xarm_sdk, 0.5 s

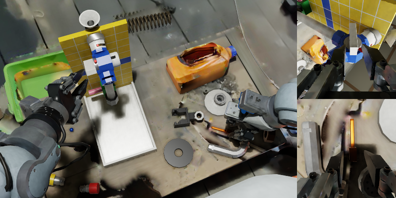R 281 -306 22, 18 20 -96, 76 -65 1, 32. L 458 32 311, 66 -55 -52, 60 -4 80, 24. Camera 100 30 984, 35 -15 -92, -39 -92 0
right.set_servo_cartesian([281.4, -305.8, 22.2, 179.4, -15.8, 49.7])
right.set_gripper_position(268)
left.set_servo_cartesian([457.7, 31.9, 311.2, 122.8, 17.6, 61.4])
left.set_gripper_position(199)

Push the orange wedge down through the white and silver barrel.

right.set_servo_cartesian([280.9, -305.5, 15.9, 179.5, -15.5, 49.2])
right.set_gripper_position(0)
left.set_servo_cartesian([457.7, 32.1, 311.0, 122.9, 17.6, 61.5])
left.set_gripper_position(201)
